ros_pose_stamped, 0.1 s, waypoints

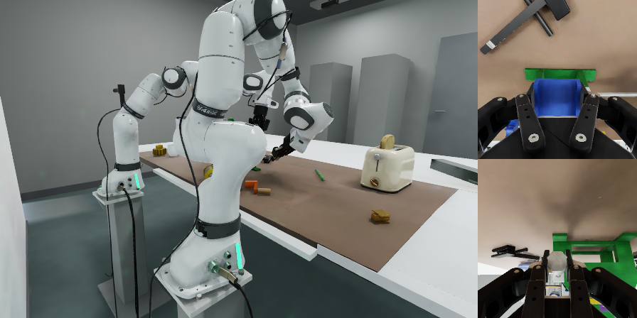R 496 -158 86, 2 75 -67, -100 3 1, 23. L 569 52 163, -24 0 -97, -1 -100 0, 57. Camera -346 -914 327, 62 75 -22, 77 -64 0
right_pose: {position: {x: 0.4957, y: -0.1581, z: 0.0861}, orientation: {x: -0.633, y: 0.657, z: 0.286, w: 0.291}}
right_gripper: {position: 0.0227}
left_pose: {position: {x: 0.5692, y: 0.0519, z: 0.1628}, orientation: {x: 0.993, y: -0.006, z: -0.119, w: 0.001}}
left_gripper: {position: 0.0571}

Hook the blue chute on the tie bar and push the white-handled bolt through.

right_pose: {position: {x: 0.4958, y: -0.1582, z: 0.0861}, orientation: {x: -0.637, y: 0.656, z: 0.285, w: 0.287}}
right_gripper: {position: 0.0000}
left_pose: {position: {x: 0.5608, y: 0.0415, z: 0.1567}, orientation: {x: 0.993, y: -0.013, z: -0.121, w: -0.008}}
left_gripper: {position: 0.0175}
